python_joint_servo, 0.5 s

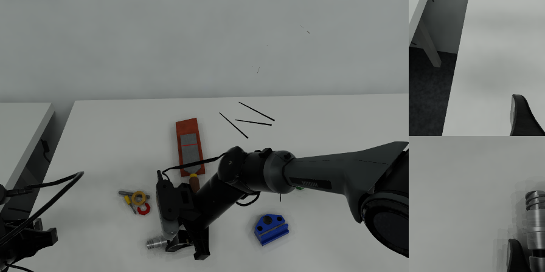R joints 43 130 -84 57 41 -104, 278 115 17, -16 63 -76, 97 24 0, 31. L joints 12 60 -18 -34 7 35, 259 335 122, 70 9 -71, 13 -99 0, 26. Camera 25 29 580, 67 2 -74, -2 -100 -5
right.servo_j([0.756, 2.270, -1.458, 0.988, 0.718, -1.813])
right.gripper.move(0.031)
left.servo_j([0.206, 1.046, -0.307, -0.591, 0.126, 0.605])
left.gripper.move(0.026)

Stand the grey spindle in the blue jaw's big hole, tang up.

right.servo_j([0.756, 2.261, -1.455, 0.982, 0.717, -1.807])
right.gripper.move(0.000)
